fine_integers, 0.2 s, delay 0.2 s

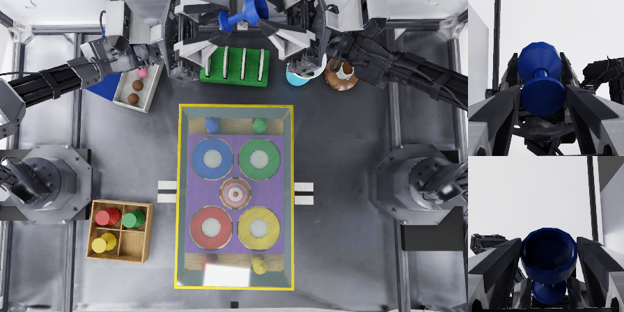R 261 -49 407, 0 80 60, 100 3 -3, 44. L 257 18 370, 1 -82 57, -100 0 1, 35. Camera -2 -7 865, 9 1 -100, 0 -100 -1
26052,-4875,40662,-7296,-7064,-14097,4363,25718,1772,37011,7562,-7396,14306,3492

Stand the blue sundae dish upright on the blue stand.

26005,-4622,40116,-7466,-7183,-13954,0,25688,1753,36929,7562,-7396,14306,5170
